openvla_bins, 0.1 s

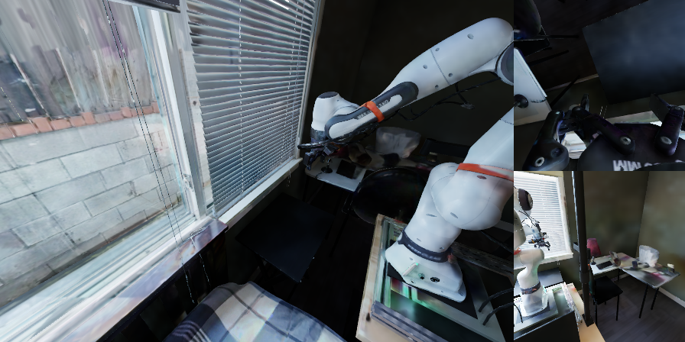R 290 -24 892, 9 76 65, -83 41 -37, 85. Camera 777, 2 -85 -52

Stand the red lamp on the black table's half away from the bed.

136 123 145 138 142 130 255
